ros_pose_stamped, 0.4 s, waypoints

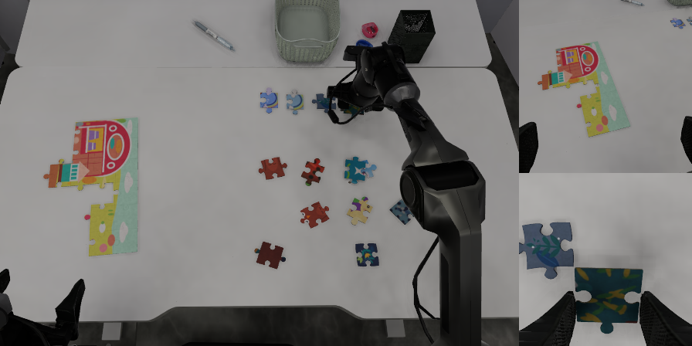R 548 -210 55, 26 0 -97, -5 -100 -1, 44. L 101 297 246, 84 -6 -53, -9 -100 -2, 100. Camera -5 0 863, 42 0 -91, 3 -100 2
right_pose: {position: {x: 0.5482, y: -0.2102, z: 0.0551}, orientation: {x: -0.991, y: 0.025, z: -0.129, w: 0.002}}
right_gripper: {position: 0.0442}
left_pose: {position: {x: 0.1014, y: 0.2969, z: 0.2456}, orientation: {x: 0.874, y: -0.043, z: 0.484, w: 0.013}}
left_gripper: {position: 0.0996}

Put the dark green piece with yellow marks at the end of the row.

right_pose: {position: {x: 0.5888, y: -0.2235, z: 0.0199}, orientation: {x: -0.988, y: -0.017, z: -0.156, w: 0.000}}
right_gripper: {position: 0.0394}
left_pose: {position: {x: 0.1014, y: 0.2966, z: 0.2458}, orientation: {x: 0.874, y: -0.043, z: 0.484, w: 0.014}}
